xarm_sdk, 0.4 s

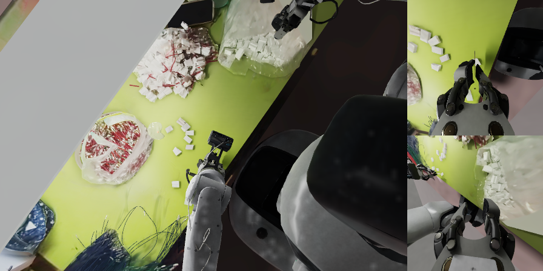R 318 -341 150, 15 63 -76, 28 -77 -58, 35. L 269 82 48, 12 -33 -94, -98 -19 -6, 1. Camera 296 98 1210, 4 -6 -100, -84 -54 0
right.set_servo_cartesian([317.5, -340.7, 150.5, -142.9, -16.7, 7.7])
right.set_gripper_position(248)
left.set_servo_cartesian([269.5, 82.1, 47.8, -176.2, -20.0, -80.5])
left.set_gripper_position(8)

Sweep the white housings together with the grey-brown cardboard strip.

right.set_servo_cartesian([317.5, -340.7, 150.4, -142.9, -16.7, 7.6])
right.set_gripper_position(256)
left.set_servo_cartesian([236.3, 93.0, 33.5, -172.7, -19.4, -91.0])
left.set_gripper_position(0)
